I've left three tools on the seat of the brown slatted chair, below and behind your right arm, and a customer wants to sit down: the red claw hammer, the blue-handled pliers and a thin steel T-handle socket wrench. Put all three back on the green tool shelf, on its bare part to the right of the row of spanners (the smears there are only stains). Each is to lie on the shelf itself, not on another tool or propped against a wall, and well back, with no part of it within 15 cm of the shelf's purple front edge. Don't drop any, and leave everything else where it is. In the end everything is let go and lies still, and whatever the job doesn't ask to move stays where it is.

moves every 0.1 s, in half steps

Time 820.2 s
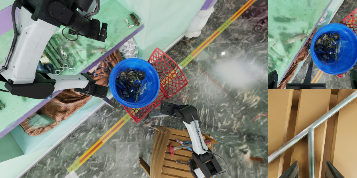C575 R637784161543590500495502400035 L461612345509588546597503476098

hold
hold
hold
R496502502
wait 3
R498504500
R498508500
R498508500500500500466
R498506498500500500466
R500504500500500500487
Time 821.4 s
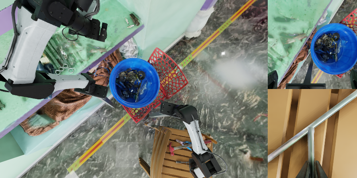C575 R637785161543590499495502400009 L461612345509588546597503476098

R500504500500500500492
R500504502502500500492
R500504500502500500492
R502466498
R504428494
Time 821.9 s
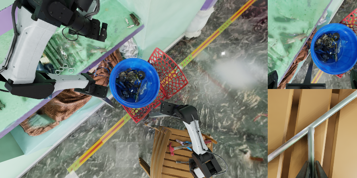C575 R637785161543590499495501400009 L461612345509588546597503476098

R515380513
R540334508496504496492
R570306504488506491492
R586300511485508489492
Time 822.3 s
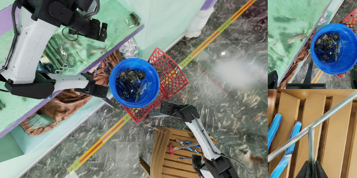C575 R638767174540591504497506400009 L461612345509588546597503476098

R584322539488512491492
R572348570496514496492
R563370590500516498492
R561376594498518496492
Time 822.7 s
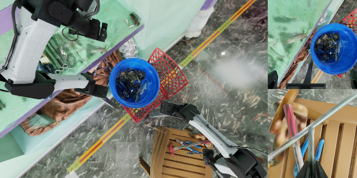C575 R647748188541591503498504400009 L461612345509588546597503476098

R563376594496520494492
R563374594494520494492
R558380599496522494492
R556386605496522492492
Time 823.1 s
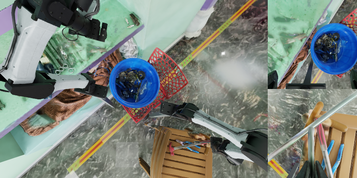C575 R655731213540592502496503400009 L461612345509588546597503476098

R548392609496524492492
R542394613496524492492
R538396614496524492492 L524514501504508498500
R534398616497526490492 L546528505506516498500
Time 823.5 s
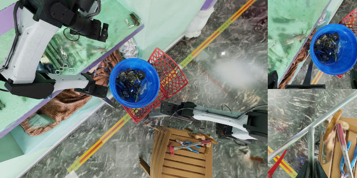C575 R659720234540592500495503400009 L462613345510588546597502475098

R523402620497526490492 L566540504508522496500
R515404621498528492492 L570542504510524497500
R507406621499528490492 L574544502512524497464
R507404621499528488492 L576546502514526497464
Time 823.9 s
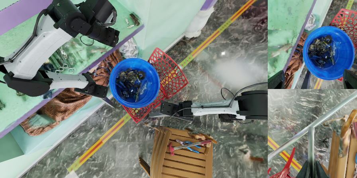C575 R658706263538593499493502400009 L478622347521585548591501458071

R499404620499526486492 L576546502514526495483
R495406622499526486492 L574548504512528497500
R493404622501526484492 L576548504512530497500
R497400626503526480492 L578552502512534499500
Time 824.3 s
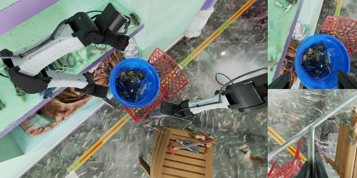C575 R649698286533594496493498400009 L492629349534579551584499446063

R501394630505524474492 L582558499510536499500
R494392636508524472492 L582560497508538498500
R480398635509522474492 L584560495508540498500
R470402635511520475492 L585560493508542498500
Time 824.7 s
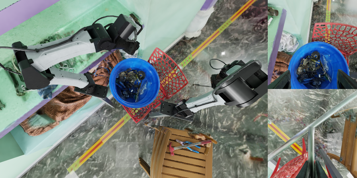C575 R640688308534594493494495400009 L507638351545573550574500433063

R457408632513518477492 L585562491508546496500
R447412631513516477492 L583562489508548496500
R433420626515514479492 L581564485506550494500
R425432622515512481492 L581564485506552494500
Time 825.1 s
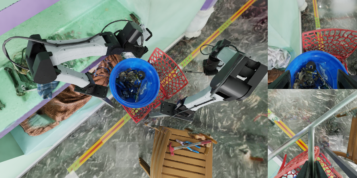C575 R624679329538593496498496400009 L521647352560567544559500419063

R410444611513508485492 L575564484506554492500
R400450605513506485492 L571564484507556490500
R390454596515502487492 L563566486505558488500
R385454590517500487492 L557568485503558488500
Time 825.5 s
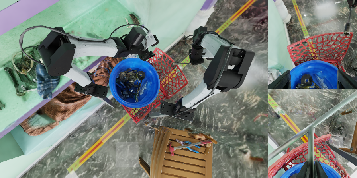C575 R602676344539592498505495400009 L534656353574560531538501407063

R390458574517498489492 L549570485501552490500
R394462566517498489492 L547568481500544492500
R409466551517498491492 L543560482500534494500
R419470544517498491492 L537556486500524496500
